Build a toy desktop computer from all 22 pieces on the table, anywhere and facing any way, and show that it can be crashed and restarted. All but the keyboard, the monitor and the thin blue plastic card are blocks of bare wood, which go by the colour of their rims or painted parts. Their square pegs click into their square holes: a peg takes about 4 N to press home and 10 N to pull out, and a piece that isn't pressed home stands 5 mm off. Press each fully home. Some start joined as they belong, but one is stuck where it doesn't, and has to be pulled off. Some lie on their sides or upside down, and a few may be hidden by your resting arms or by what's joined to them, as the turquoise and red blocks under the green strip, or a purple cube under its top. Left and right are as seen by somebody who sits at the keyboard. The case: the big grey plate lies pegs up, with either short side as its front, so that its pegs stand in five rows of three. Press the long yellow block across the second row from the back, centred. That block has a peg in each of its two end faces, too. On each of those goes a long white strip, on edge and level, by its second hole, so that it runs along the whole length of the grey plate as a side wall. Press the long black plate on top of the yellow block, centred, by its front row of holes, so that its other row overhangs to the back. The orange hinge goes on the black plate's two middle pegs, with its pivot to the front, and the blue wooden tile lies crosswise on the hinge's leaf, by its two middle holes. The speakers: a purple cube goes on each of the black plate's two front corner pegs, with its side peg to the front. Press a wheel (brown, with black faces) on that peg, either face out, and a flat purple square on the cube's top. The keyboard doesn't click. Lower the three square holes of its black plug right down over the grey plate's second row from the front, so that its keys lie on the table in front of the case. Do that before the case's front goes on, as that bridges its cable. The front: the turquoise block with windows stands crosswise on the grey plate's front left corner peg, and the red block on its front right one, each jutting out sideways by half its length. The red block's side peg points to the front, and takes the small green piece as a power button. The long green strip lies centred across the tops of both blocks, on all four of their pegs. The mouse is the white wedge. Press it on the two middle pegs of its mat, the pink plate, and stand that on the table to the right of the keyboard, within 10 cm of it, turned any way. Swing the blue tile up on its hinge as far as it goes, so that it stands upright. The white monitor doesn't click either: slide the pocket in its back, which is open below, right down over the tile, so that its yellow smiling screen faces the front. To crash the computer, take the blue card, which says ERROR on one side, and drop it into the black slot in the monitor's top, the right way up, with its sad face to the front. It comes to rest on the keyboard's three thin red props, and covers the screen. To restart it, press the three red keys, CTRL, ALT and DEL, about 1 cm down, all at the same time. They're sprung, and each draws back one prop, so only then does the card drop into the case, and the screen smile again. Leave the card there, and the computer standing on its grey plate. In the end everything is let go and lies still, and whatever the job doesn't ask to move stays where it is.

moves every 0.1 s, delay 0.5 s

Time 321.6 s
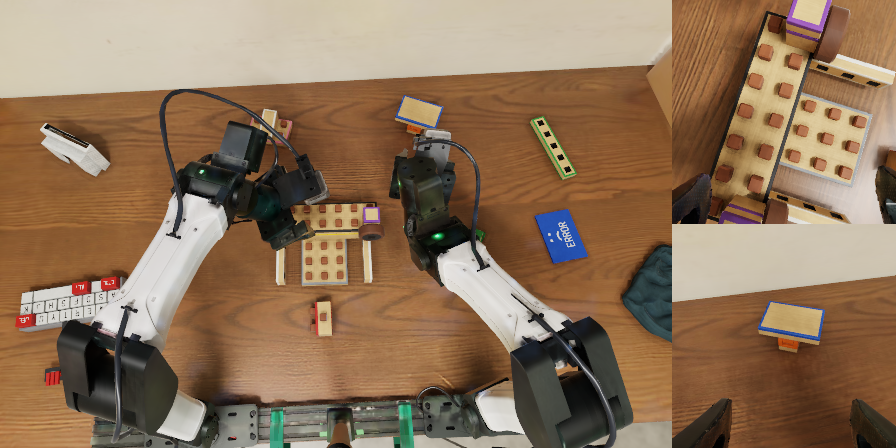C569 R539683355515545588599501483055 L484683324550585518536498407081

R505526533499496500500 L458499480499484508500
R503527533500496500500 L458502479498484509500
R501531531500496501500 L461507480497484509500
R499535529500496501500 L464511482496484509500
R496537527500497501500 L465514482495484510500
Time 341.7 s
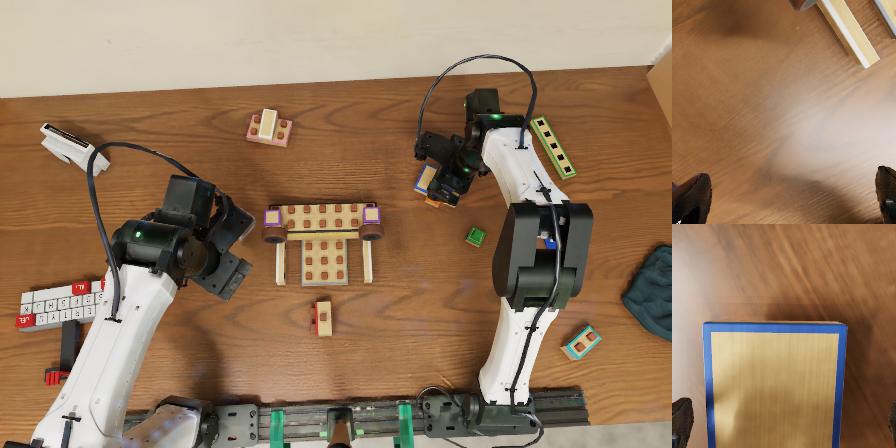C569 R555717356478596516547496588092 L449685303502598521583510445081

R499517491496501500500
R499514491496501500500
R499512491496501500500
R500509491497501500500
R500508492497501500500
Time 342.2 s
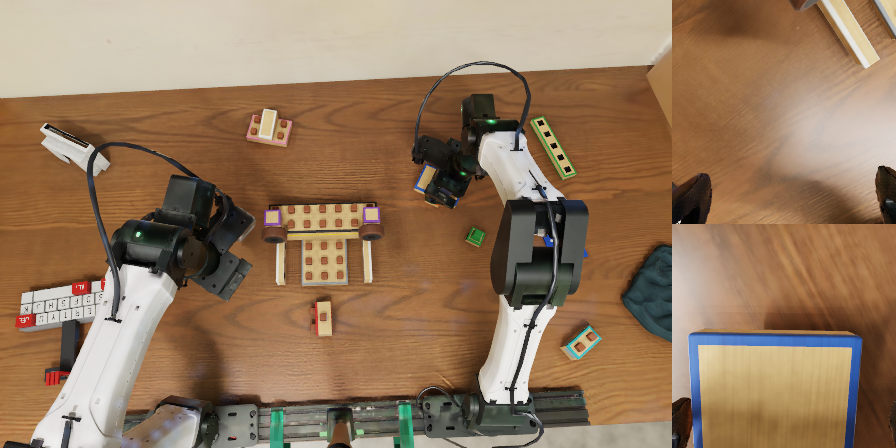C569 R554721356478596516546496589092 L449685303502598521583510445081

R500508491497501500500
R500507491497501500460
R500507491497501500460
R500507492497501500460
R500506492497501500460
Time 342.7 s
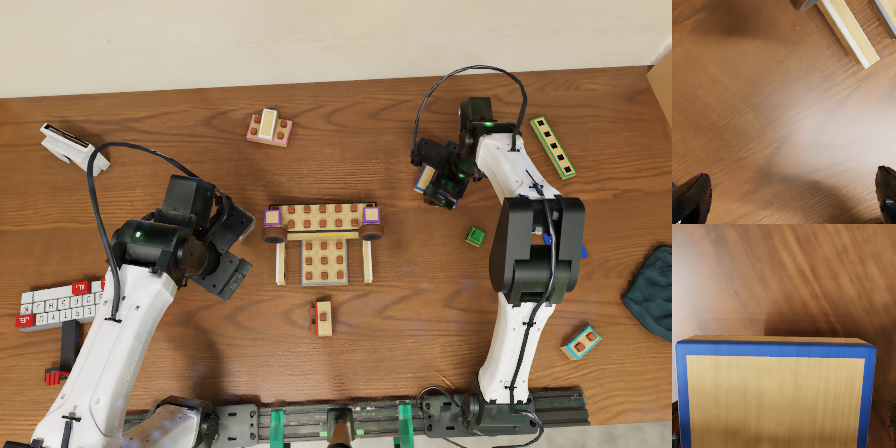C569 R554723356478596515546496589092 L449685303502598521583510445081

R500507492497501500460
R500506492497501500460
R500506492497501500490
R500506492497501500490
R500506492497501500490
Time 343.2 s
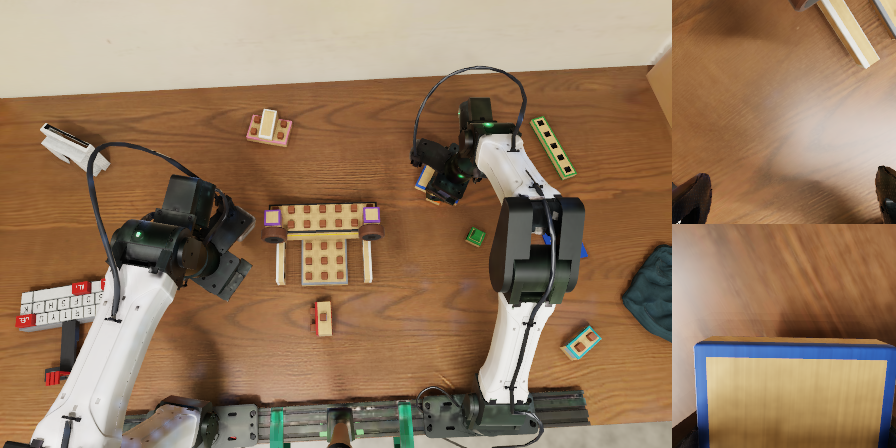C569 R554723356478596515546497589064 L449685303502598521583510445081

R500506492497501500490
R500506492497501500490
R500506492497501500490
R500506492497501500490
R500506492497501500490
R500493496499501500490
R500479500502500500490
R500466506504500500490
R499453511507500500490
R497433514510496500490
R494417513511492500490
R495427513512493500490
R484427511513491501490
R474428500509490501490
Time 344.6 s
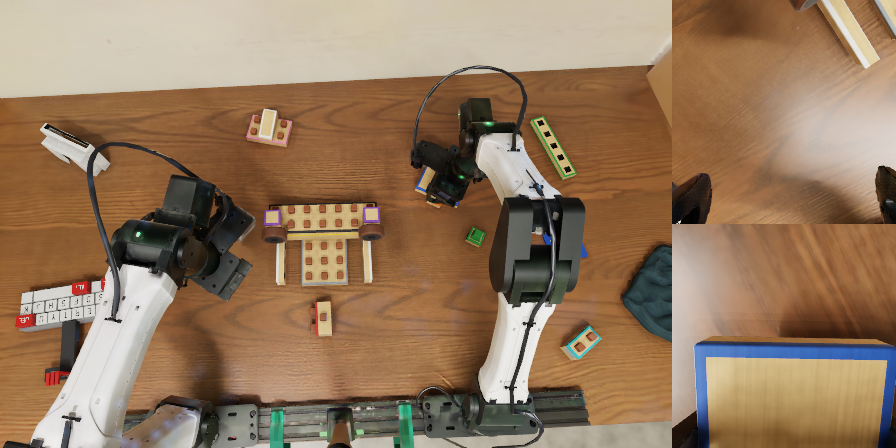C569 R554722354478597512546500589064 L449685303502598521583510445081

R460428495509489501490
R452427495511489502490
R453437492511492502490
R458447492510494502490
R462454491508497502490
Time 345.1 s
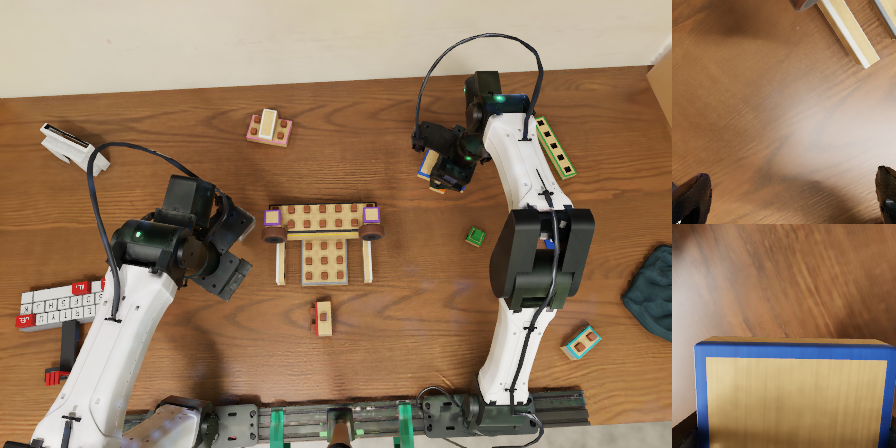C569 R551704354477597510540500592064 L449685303502598521583510445081

R477461495507499502490
R476463495507499502490
R472464493507499502490
R463463490507498502490
R473467492507499502490
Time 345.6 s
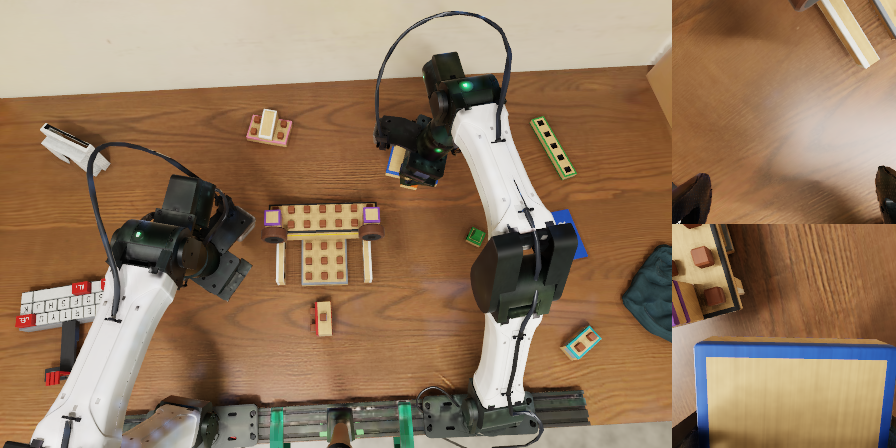C569 R532689349474596509526498597064 L449685303502598521583510445081

R474469493507499502490
R472470492507499502490
R467470491507498502490
R474472493507499502490
R475480493505499501490
